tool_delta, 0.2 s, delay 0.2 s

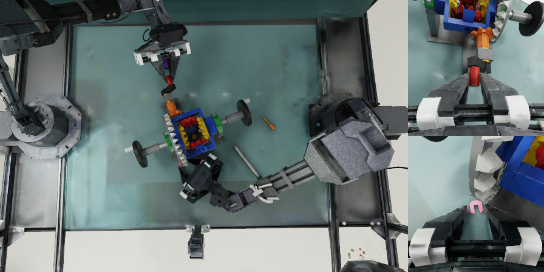R -45 780 32, -66 57 50, 60 -1 80, 29. L -94 685 283, 16 61 -78, -89 -25 -37, 13. Camera 797, 2 99 16, 100 -2 0

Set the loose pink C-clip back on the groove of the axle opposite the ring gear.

R500501508500500500501 L500500500500500500495
